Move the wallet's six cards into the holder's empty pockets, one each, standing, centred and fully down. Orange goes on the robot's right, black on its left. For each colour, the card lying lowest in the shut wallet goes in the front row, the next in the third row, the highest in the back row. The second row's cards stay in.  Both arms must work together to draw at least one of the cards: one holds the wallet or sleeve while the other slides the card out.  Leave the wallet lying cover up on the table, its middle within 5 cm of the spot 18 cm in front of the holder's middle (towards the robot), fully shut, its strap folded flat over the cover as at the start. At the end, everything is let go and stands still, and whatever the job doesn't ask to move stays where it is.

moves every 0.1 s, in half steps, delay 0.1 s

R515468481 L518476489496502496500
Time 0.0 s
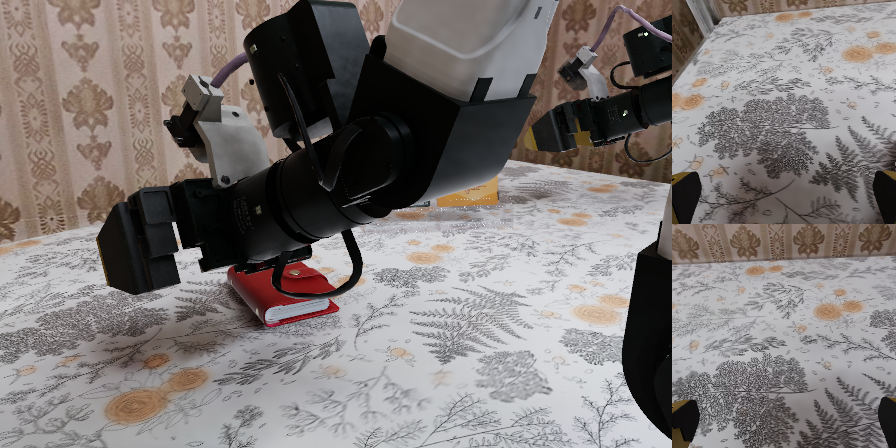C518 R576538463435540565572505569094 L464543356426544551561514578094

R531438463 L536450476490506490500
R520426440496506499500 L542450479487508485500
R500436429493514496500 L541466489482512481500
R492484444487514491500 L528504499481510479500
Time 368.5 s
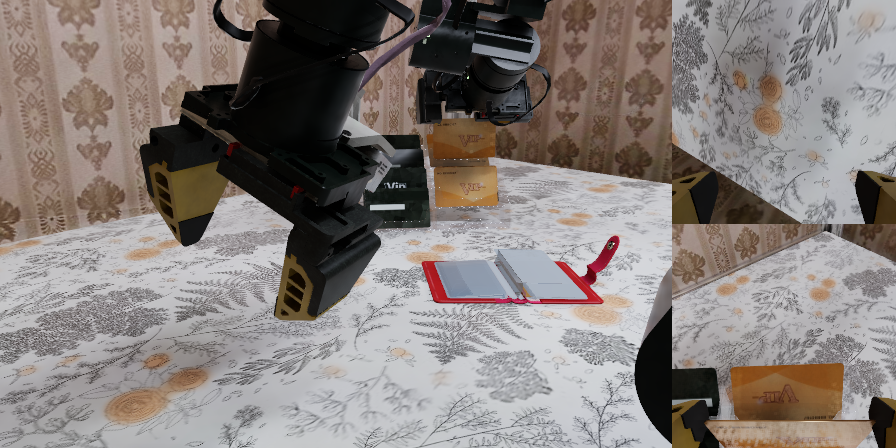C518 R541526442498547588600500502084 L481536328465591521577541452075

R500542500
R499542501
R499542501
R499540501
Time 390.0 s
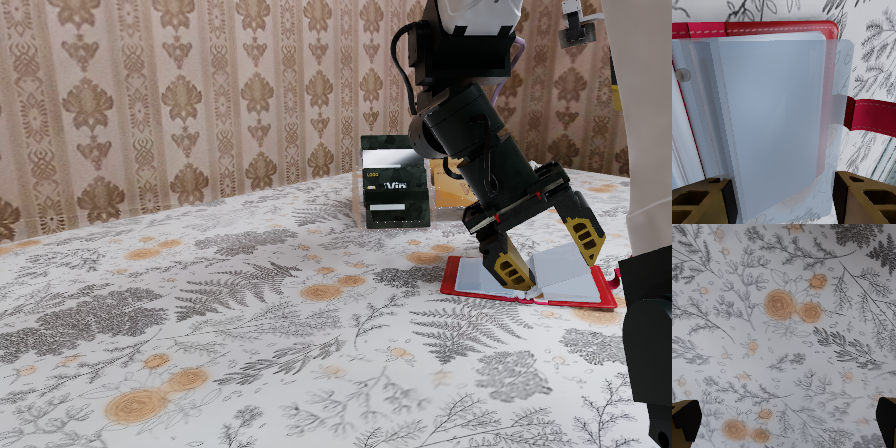C518 R588521430483598508546501589092 L552555373558580483577440477049

L497472497494500478511
L503474497497500489519
L503480497497500494512
L501484499497500497507
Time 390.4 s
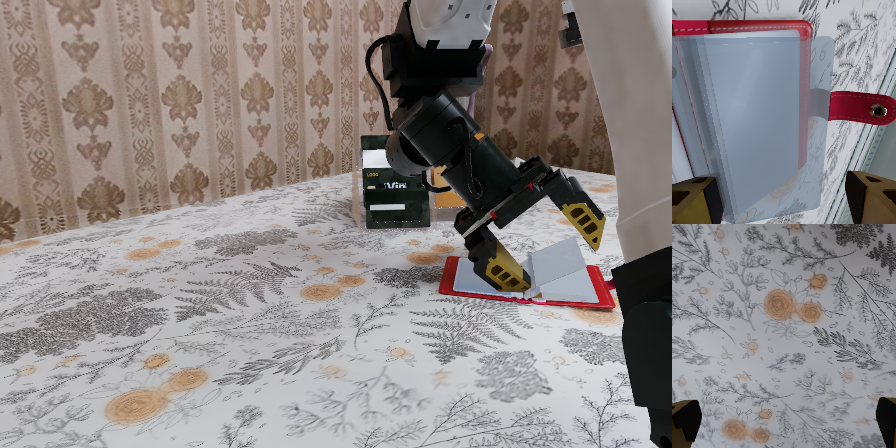C518 R588521430483598508546501589092 L552553373567572481569431479067

L497488500
L493468493502500515500
L488450486505498530500
L486434479510498545500
L491416481517498552500
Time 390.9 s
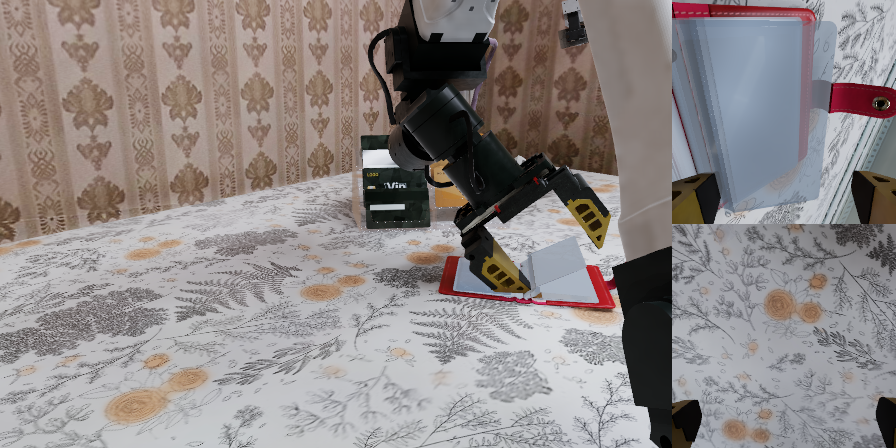C518 R588521430483598508546501589092 L551553372564575480572433479071

L499426483526504554483
L505446480528506556483
L510472477533514558473
L515484481539518561481
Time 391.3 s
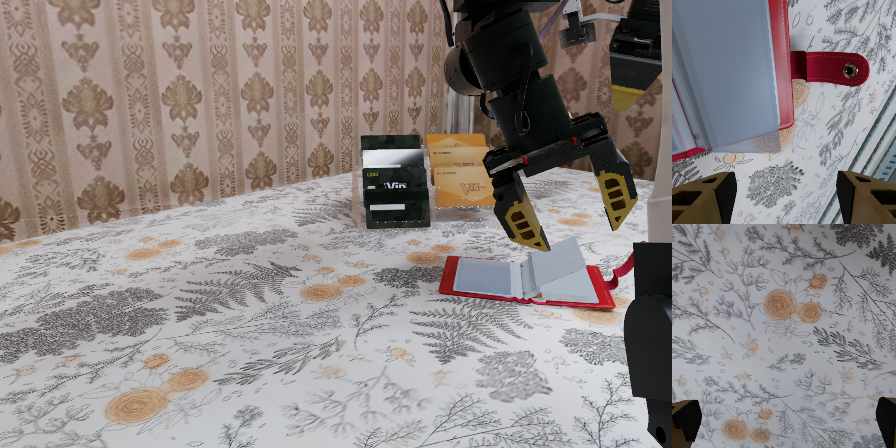C518 R588521430483598508546501589092 L552544367537592486585460467051

R483520468485494505484 L517486488546522562472
R465538435469490510484 L515484498552524562481
R451558408455486516472 L510484510555526559472
R445572389445484518480 L509486517559528557481
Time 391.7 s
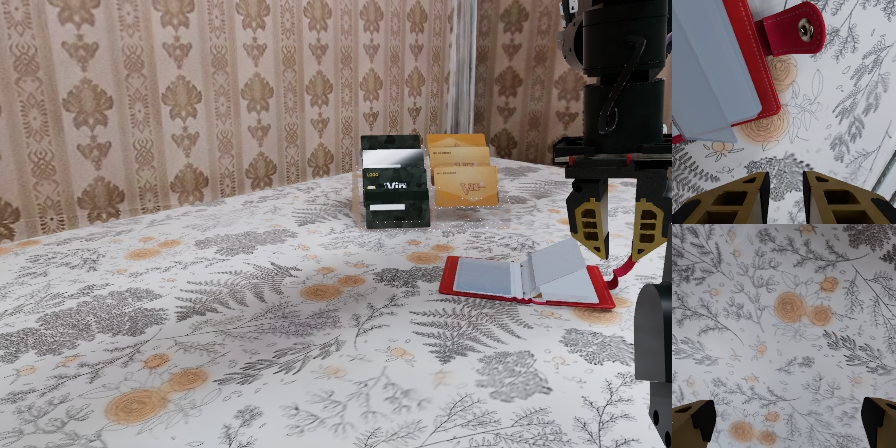C518 R586523427481598503544506590072 L558546360507600498583493445012

R442572383441486519471 L504490528559528552495
R438564382441486522481 L503490535557530547500
R433560381440486523471 L500490547558534543500
R433558381439486525480 L502488554558538540500
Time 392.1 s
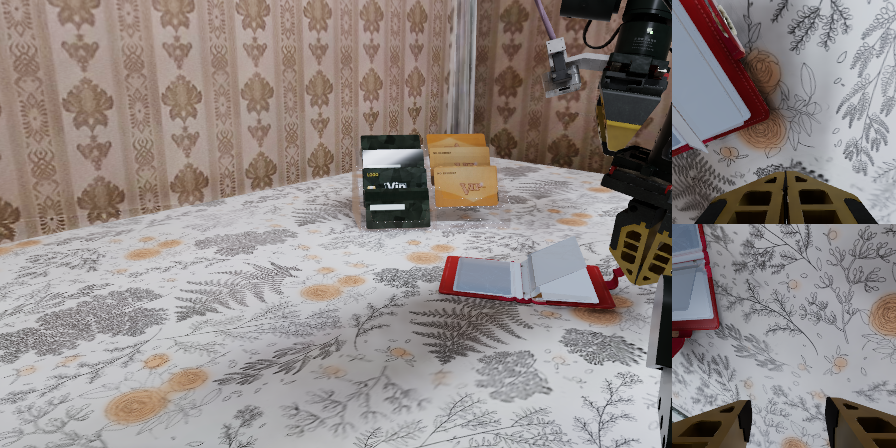C518 R578534411476594477535530589035 L560551357482597518567525430000

R433558381439488525470 L505488556558544537500
R436554381437488526480 L511486562558546535500
R453532413453492522494 L512474560548532522500
R470510445468496517500 L513460556540518510500
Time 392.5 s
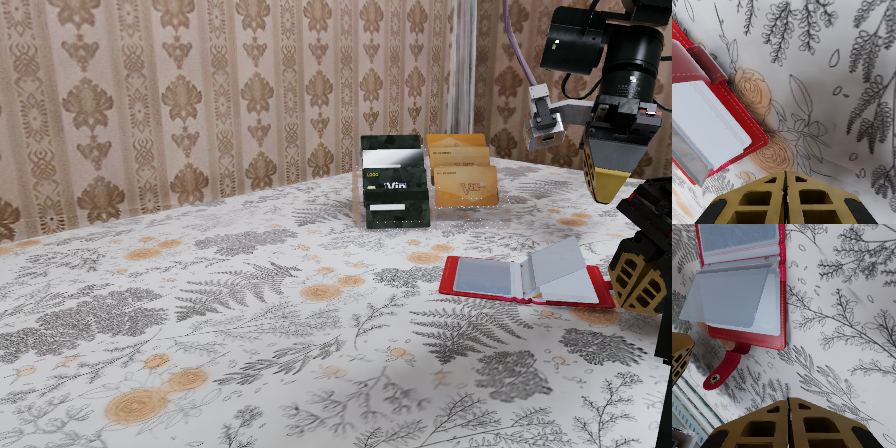C518 R570545395471583453526554580000 L559557358470587539541549423000

R483492471481498512500 L513454550530506500500
R495492479485498508500 L510460536524502498500
R503498479486498503500 L508466527518500498500
R506498481487498502500 L508468521517500497500
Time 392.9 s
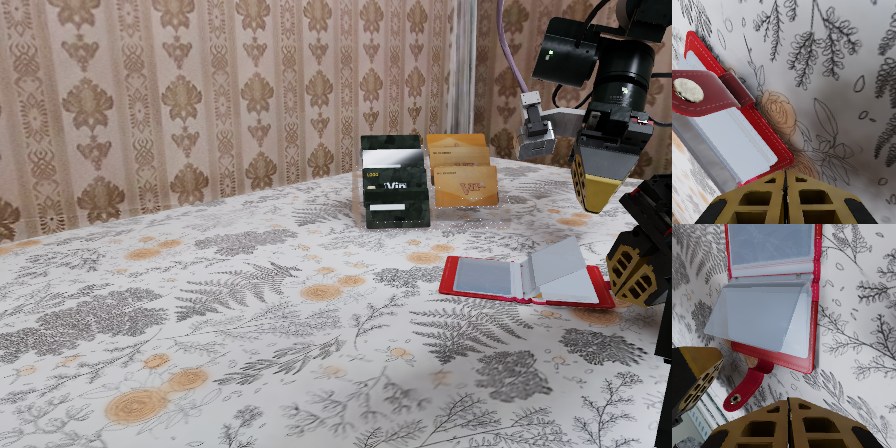C518 R566545393466578447522561576000 L560555363469582549534557425000

R509502484490498499500 L508470518513500495500
R508502488493498499500 L508476512510500495500
R504500493 L505488507
R503502497 L503494506
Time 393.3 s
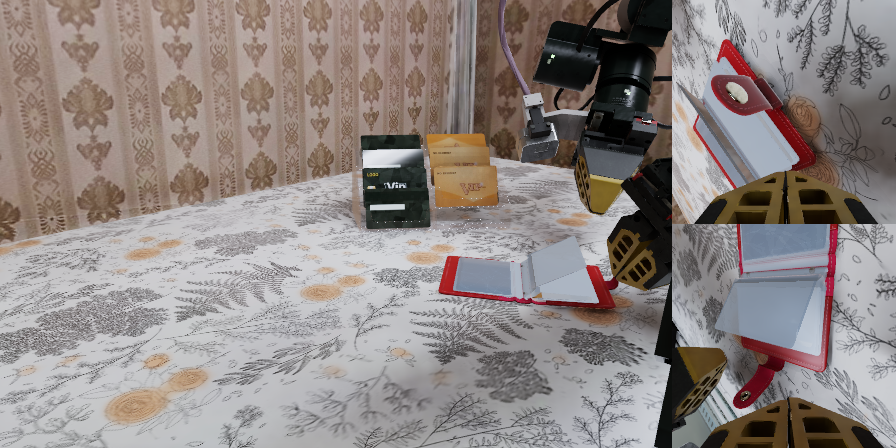C518 R567545391466575444522565573000 L561552365470579553535561429000

L503498503
L503498503
L503498503
L503498503
L503498503
L503498503
L503498503
L503498503
L503498503
hold
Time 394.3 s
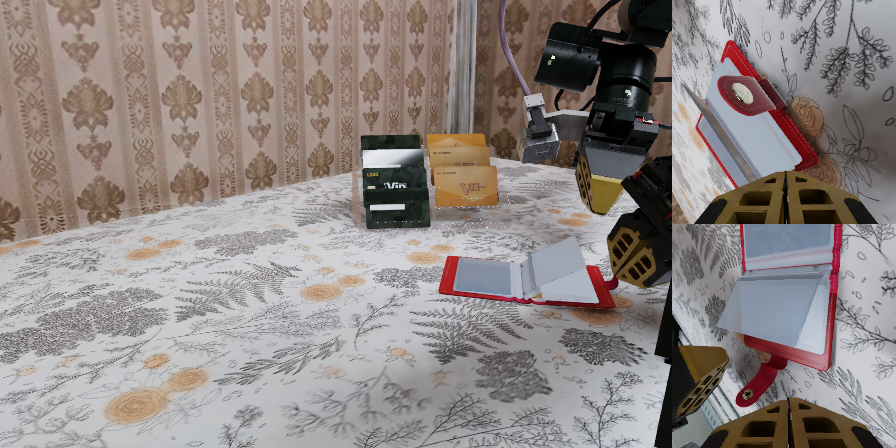C518 R567545390466575443521565573000 L561552365470579554535561429000

hold
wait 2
R520498516 L494488495490482488521
R539494531 L488474489479462475521
R554490542 L481466482468446464535
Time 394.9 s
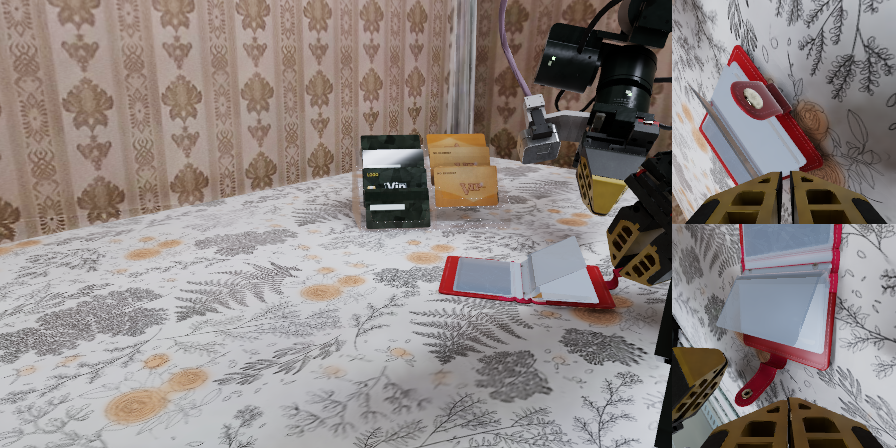C518 R567545390466575443521565573000 L561551366471579554536561430005

R563480547 L468474467457438461521
R565470541502494504500 L459494456449436461528
R568466536500492506500 L457506452443436461518
R552472518499492504500 L456520462443436461524
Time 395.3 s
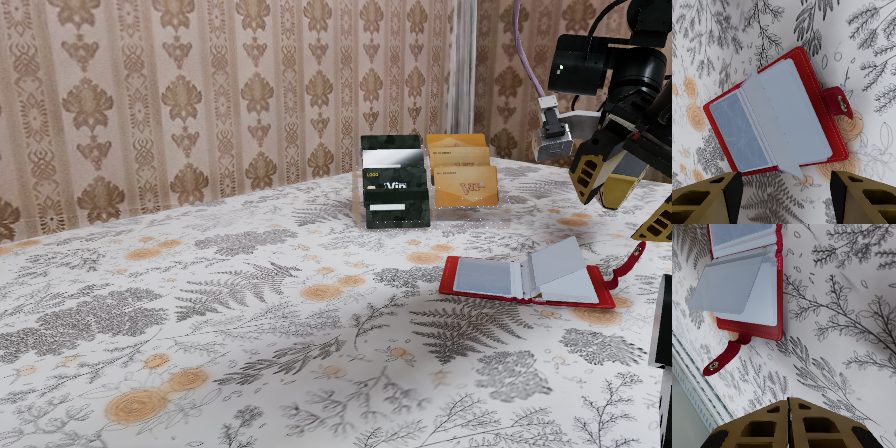C518 R575545400465576445525564573000 L559540371477589540568544442053

R535478503497492503500 L458530472442438460515
R521480489497492503500 L461534480445438460523
R514480488497494503500 L465532484445440460516
R511480488497494503500 L483528474455458469508
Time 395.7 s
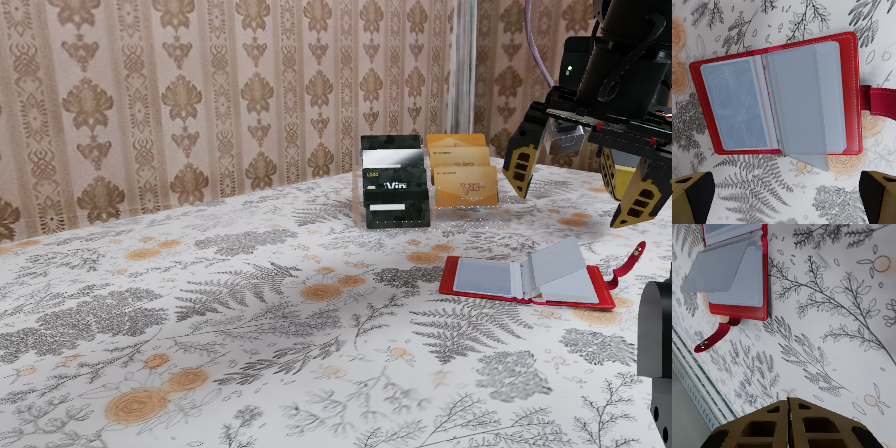C518 R579545403466576445524564573000 L550539375485597518590521462083

R510480490499496504500 L499526460464476477500
R507482493 L508524450470488486500
R504488496 L511522456474494490500
R503496497 L508520461477494492500
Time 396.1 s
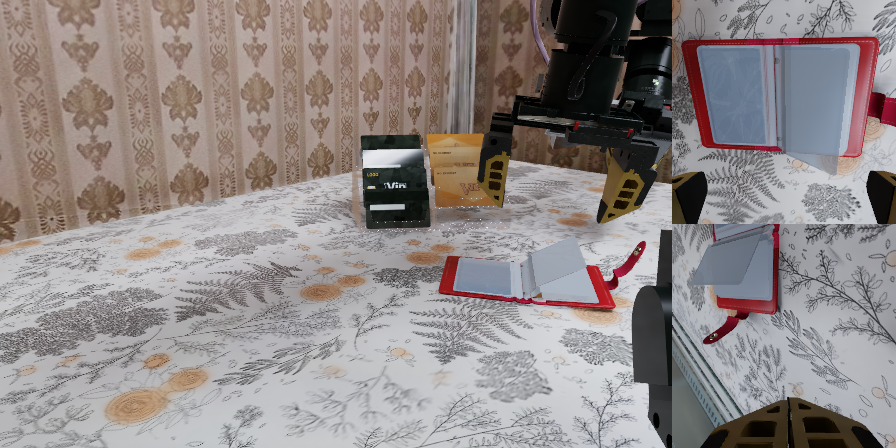C518 R580542402466575444521564574000 L548540376492599509595510472087

L507520463479494494500
L505518469481496496500
L502514477486498498500
L501508487493498499500
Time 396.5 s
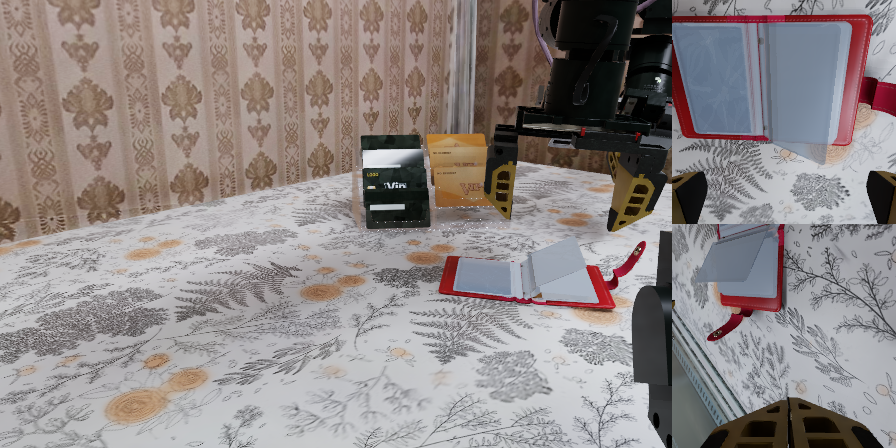C518 R580542402466575444521565573000 L549542372495600502596506473087

L500504494
hold
hold
hold
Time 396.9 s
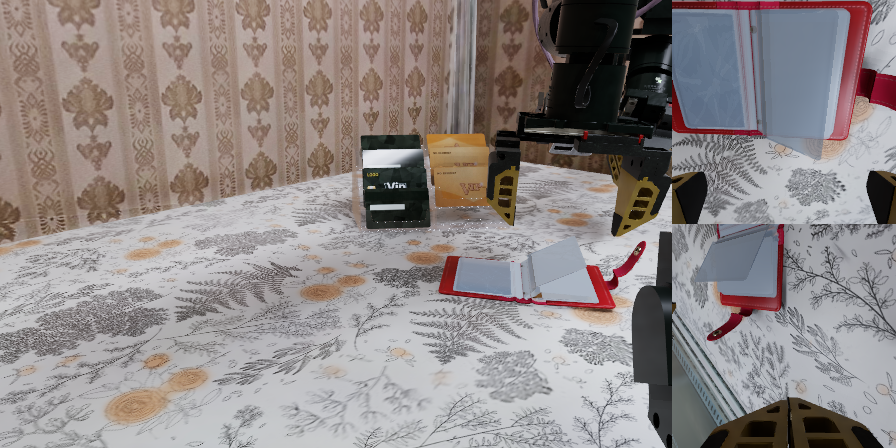C518 R581542401466575443521565573000 L549543371495600500596504474087

L500522503
L500544508
L502562513500502500500
L503568517
L504554523506502500500
L505542524508502500500
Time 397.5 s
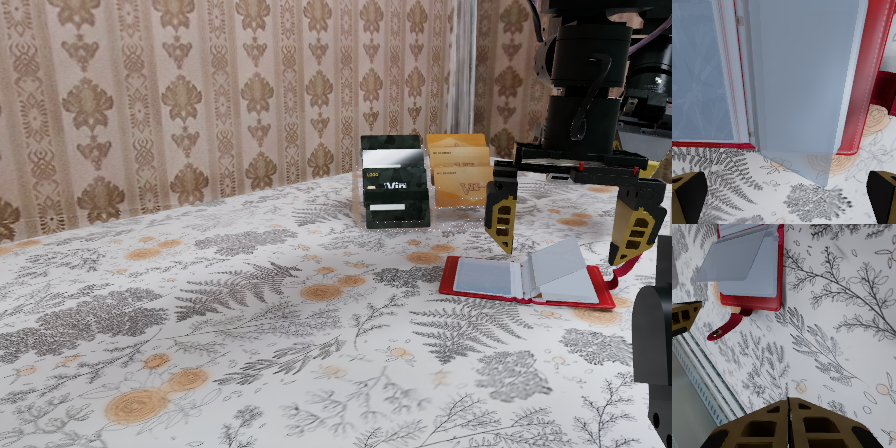C518 R581542401466575443521565573000 L549549370495600496596504473087

L504536523510502498500
L502534518508502500500
L501528514507502501500
L501526514506502500500
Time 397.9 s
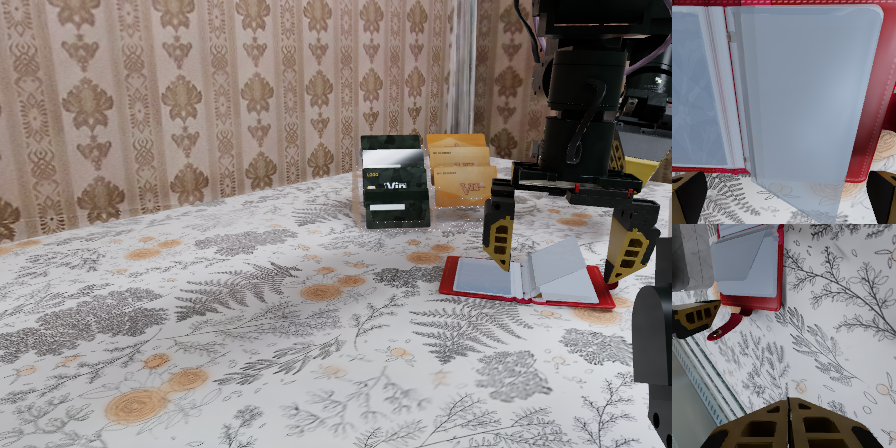C518 R581542401466575443521565573000 L549555372495600497596504474087

L500526511506502500500
L499528510506502500500
L500526508506502500500
L502520510506502500500
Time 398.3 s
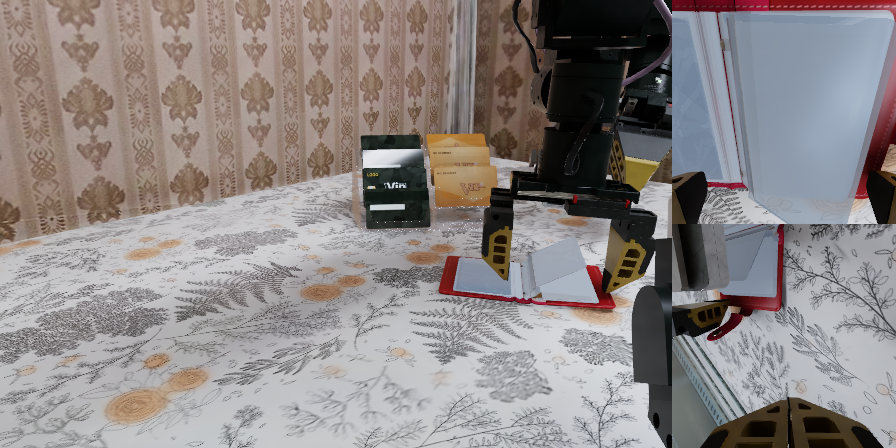C518 R581542401466575443521565573000 L549557372495600497596504474087

L502514510506502500500
L502512510506502500495
L500512508506502500495
L502512507506502500495
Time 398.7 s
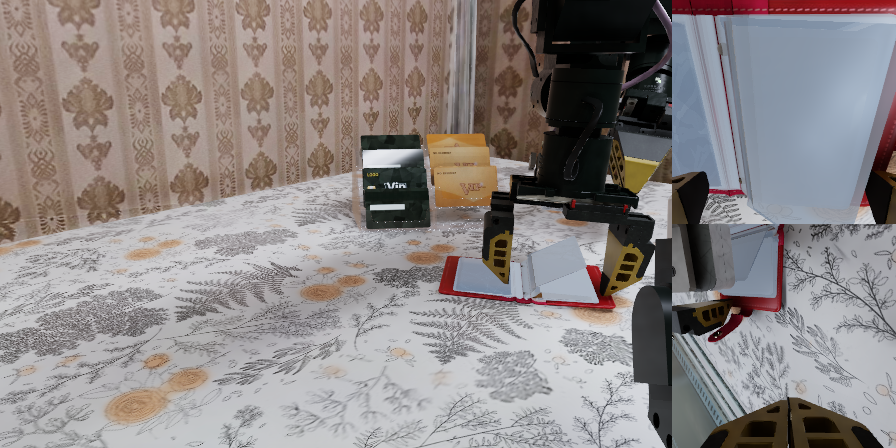C518 R580542402466575444521565573000 L549558373495600498596504474084

L502510504503502500495
L503506506503502500495
L503504503501502501495
L501502501501502501495
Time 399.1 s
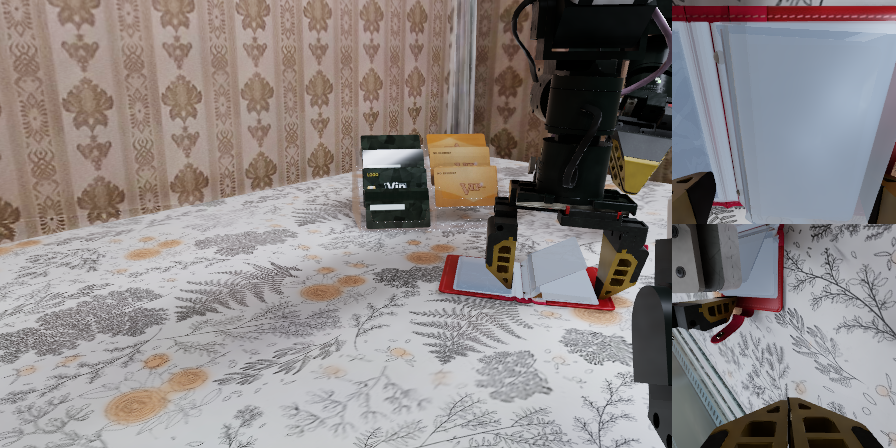C518 R580542402466575444521565573000 L549559373495600499596504474077

L503500500501502501495
L503500500500502500495
L503500500500502500495
L500500500500502500495
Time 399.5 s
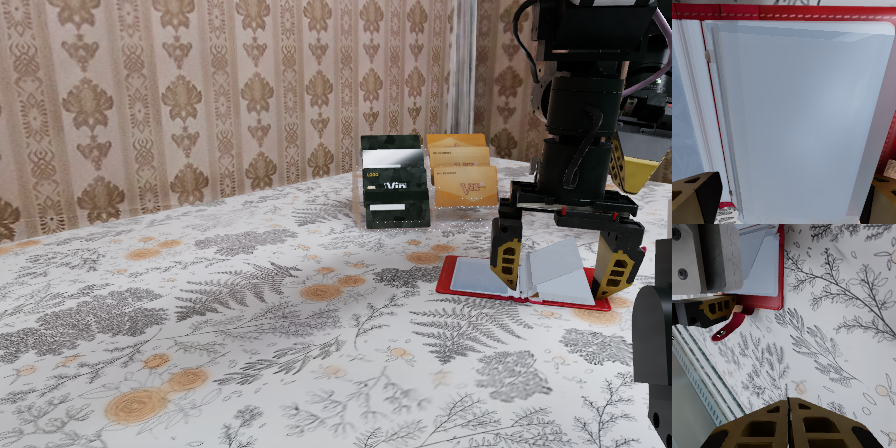C518 R580542402466575444521565573000 L550559373495600499596504473071

L500500500501500501495
L500498500500500500495
L500498500500500500495
L499498501500500500495
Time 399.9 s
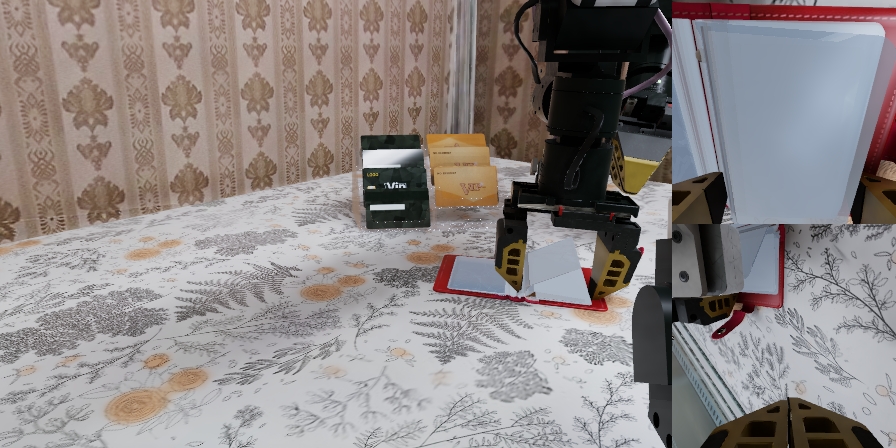C518 R580542402466575444521565573000 L550560373495600499596504473063

L499498501501500501495
L499498501501500501495
L499498501500500500495
L499498501500500500495
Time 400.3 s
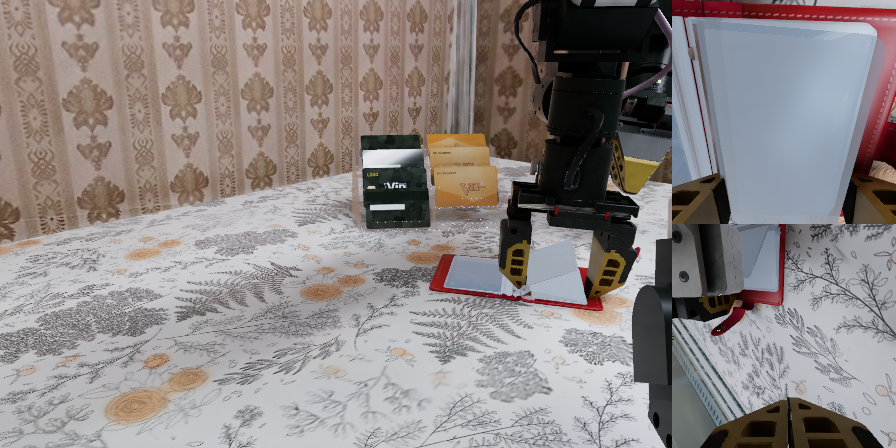C518 R580542402466575444521565573000 L550560373495600499596504473056

L499498501500500500495
L499498501500500500495
hold
hold
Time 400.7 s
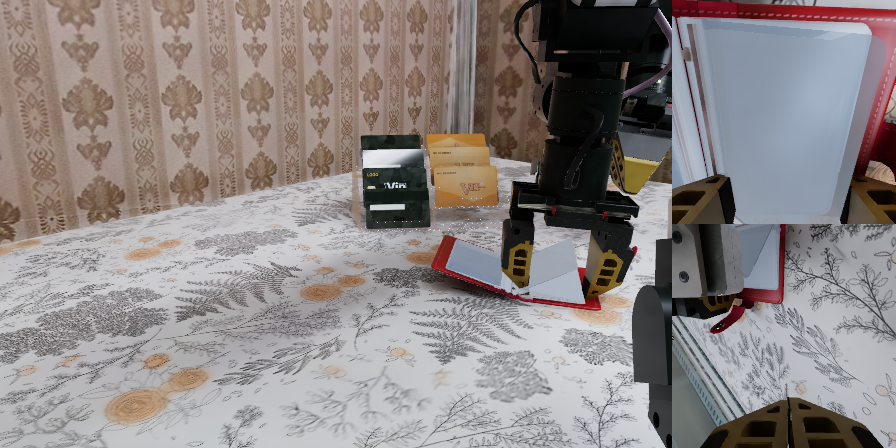C518 R580542402466575444521565573000 L550560373495600499596504473052

hold
hold
hold
hold
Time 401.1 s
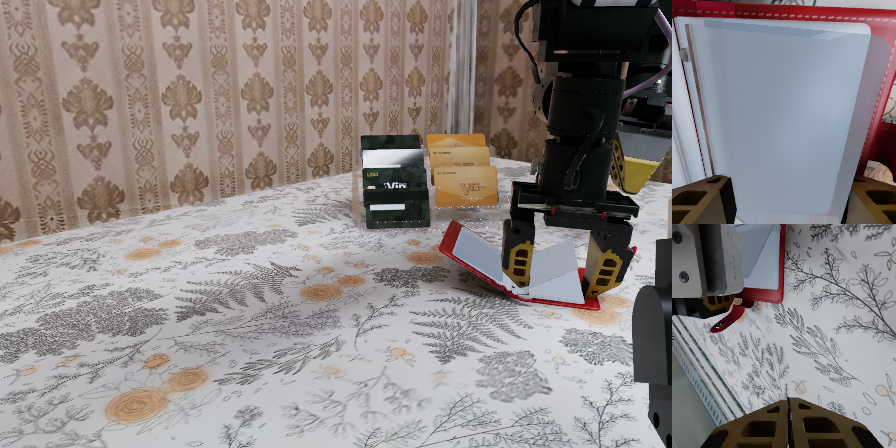C518 R580542402466575444521565573000 L550560373495600499596504473051

L499494501497500486500
L499490501493500472500
L499486501489500459500
L500482500485502451500
L507482495483504448500
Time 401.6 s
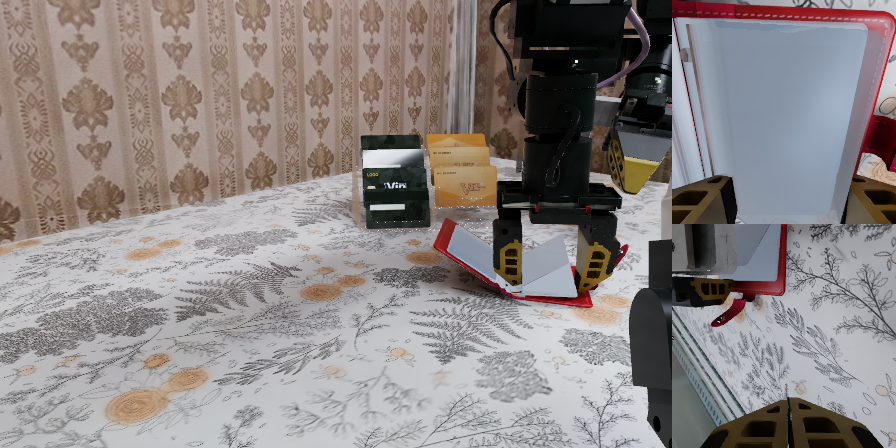C518 R580542402466575444521565573000 L548559374506600498596493474050

L514482488481506444500
L516482485479506443500
L515480484481506441500
L515478484481504441500
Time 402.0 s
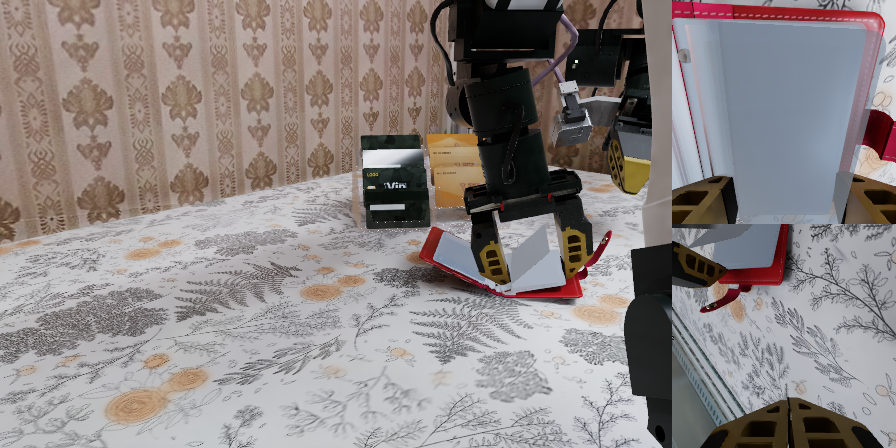C518 R580542402466575444521565573000 L547557376529595491592470475050

L514478485481504441500
L512478484479504440500
L512478484479504440500
L516478482486502454511
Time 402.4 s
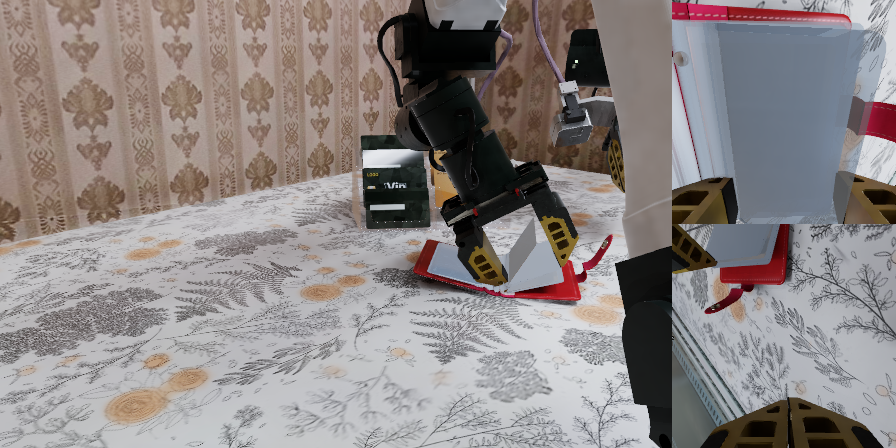C518 R580542402466575444521565573000 L546556376551584484582446478049

L521478481490502469511
L523480481491502481518
L523482481490500485512
L521484481490500488507
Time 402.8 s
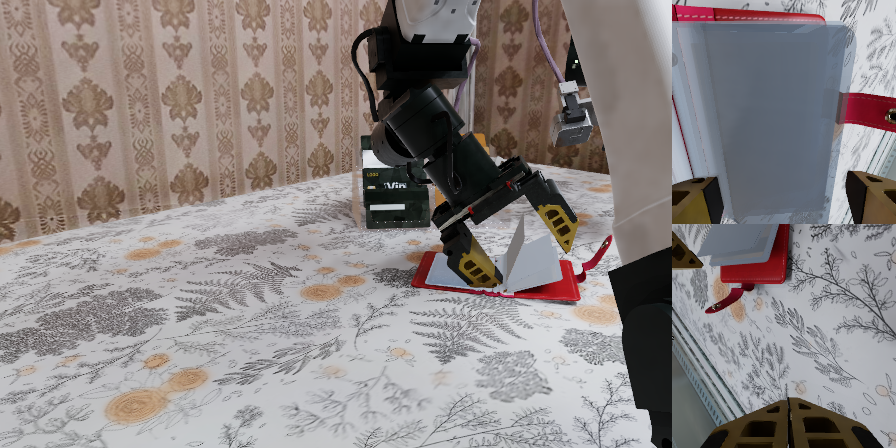C518 R580542402466575444521565573000 L546554376561577483574437478068

L516490482493500490500
L509466478496500504500
L503442473501502520500
L502426466507506537500
L500412462515510549500
